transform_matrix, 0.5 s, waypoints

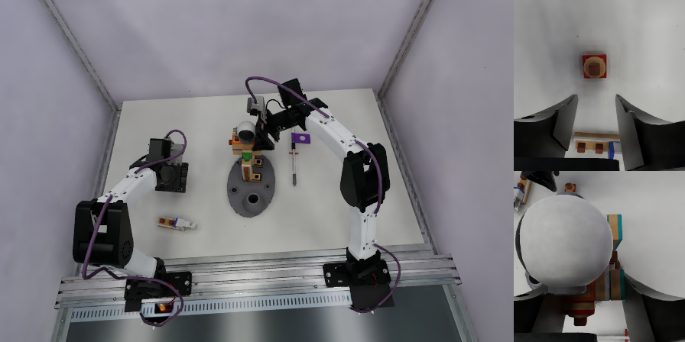R 407 -14 178, 6 85 -52, 100 -9 -4, 63. L 313 264 48, 43 -8 -90, -17 -99 1, 51. Camera -179 4 974, 50 -2 -86, -6 -100 -1
right matrix: 0.078 0.995 0.061 0.407 0.512 -0.093 0.854 -0.014 0.855 -0.036 -0.517 0.178; gripper: 0.063
left matrix: 0.888 -0.172 0.426 0.313 -0.152 -0.985 -0.080 0.264 0.433 0.006 -0.901 0.048; gripper: 0.051

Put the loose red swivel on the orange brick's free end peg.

right matrix: 0.079 0.995 0.060 0.407 0.509 -0.092 0.856 -0.015 0.857 -0.037 -0.513 0.178; gripper: 0.022
left matrix: 0.861 -0.186 0.473 0.322 -0.164 -0.983 -0.088 0.264 0.481 -0.002 -0.877 0.058; gripper: 0.052
